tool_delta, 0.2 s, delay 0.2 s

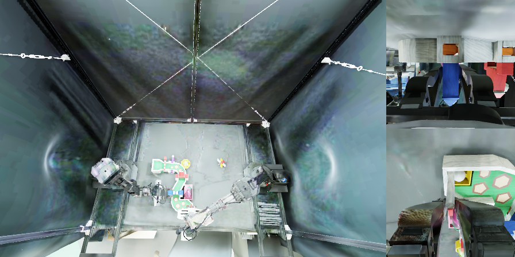R 18 1146 37, 1 95 31, -100 0 3, 6. L -116 1167 119, 93 35 1, -1 0 100, 23. Camera 1226, 2 90 45, 100 -2 0

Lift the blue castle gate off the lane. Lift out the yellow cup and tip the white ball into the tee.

R499502492498501501494 L471500490500499500477
